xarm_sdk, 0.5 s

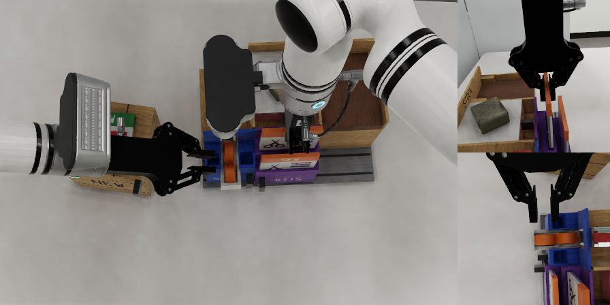R 411 -60 171, 0 -1 -100, 100 9 0, 6. L 369 50 157, 11 -85 -52, -99 -8 -7, 14. Camera 165 10 905, 28 1 -96, 5 -100 0
right.set_servo_cartesian([410.8, -60.3, 170.7, 179.9, 0.5, 95.3])
right.set_gripper_position(80)
left.set_servo_cartesian([369.0, 50.1, 157.2, -172.1, -58.6, -92.1])
left.set_gripper_position(193)

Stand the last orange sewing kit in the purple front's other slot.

right.set_servo_cartesian([411.2, -60.4, 160.1, 180.0, 0.5, 95.4])
right.set_gripper_position(0)
left.set_servo_cartesian([368.8, 50.2, 157.1, -172.2, -58.6, -92.0])
left.set_gripper_position(179)
